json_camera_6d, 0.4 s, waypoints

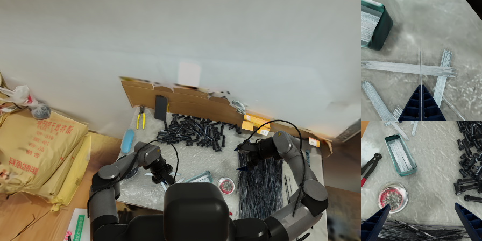R 292 199 1203, -60 39 70, 0 -87 49, 98. L -73 343 1291, 33 73 60, -71 61 -36, 1. Camera 1313, 2 -49 -87
{"right": {"position": [0.292, 0.199, 1.203], "rotation": [-0.800, -0.296, -0.522, 0.000, -0.870, 0.493], "gripper": 0.098}, "left": {"position": [-0.073, 0.343, 1.291], "rotation": [0.628, 0.311, -0.713, -0.707, 0.612, -0.355], "gripper": 0.001}}

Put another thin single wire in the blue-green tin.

{"right": {"position": [0.292, 0.200, 1.203], "rotation": [-0.800, -0.296, -0.522, 0.000, -0.870, 0.492], "gripper": 0.098}, "left": {"position": [-0.049, 0.322, 1.252], "rotation": [0.720, 0.283, -0.633, -0.615, 0.683, -0.395], "gripper": 0.000}}
